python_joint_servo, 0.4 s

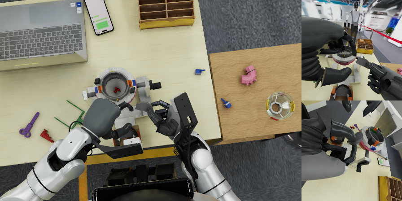R joints 9 -2 26 -102 -10 -8 20, 327 -60 215, 41 91 5, 61 -23 -76, 6, tips 64 101 102, 63 113 139, 46 91 76, 21 106 83, 1 113 79. L joints -15 13 -52 -104 -50 -7 16, 301 -2 252, 15 -59 -79, -89 26 -37, 34, tips 60 -105 105, 57 -139 125, 32 -104 59, 13 -114 66, -8 -116 61. Camera 140 -43 1233, 20 -2 -98, -12 -99 0
right.servo_j([0.155, -0.028, 0.457, -1.781, -0.176, -0.131, 0.341])
right.gripper.move(0.006)
right.move_thumb(0.064, 0.101, 0.102)
right.move_index(0.063, 0.113, 0.139)
right.move_middle(0.046, 0.091, 0.076)
right.move_ring(0.021, 0.106, 0.083)
right.move_little(0.001, 0.113, 0.079)
left.servo_j([-0.262, 0.223, -0.900, -1.816, -0.872, -0.126, 0.271])
left.gripper.move(0.034)
left.move_thumb(0.060, -0.105, 0.105)
left.move_index(0.057, -0.139, 0.125)
left.move_middle(0.032, -0.104, 0.059)
left.move_ring(0.013, -0.114, 0.066)
left.move_little(-0.008, -0.116, 0.061)

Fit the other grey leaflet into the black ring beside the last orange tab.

right.servo_j([0.064, -0.069, 0.630, -1.665, 0.182, -0.150, 0.122])
right.gripper.move(0.000)
right.move_thumb(0.064, 0.101, 0.103)
left.servo_j([-0.003, 0.401, -0.717, -1.934, -0.577, 0.041, 0.172])
left.gripper.move(0.032)
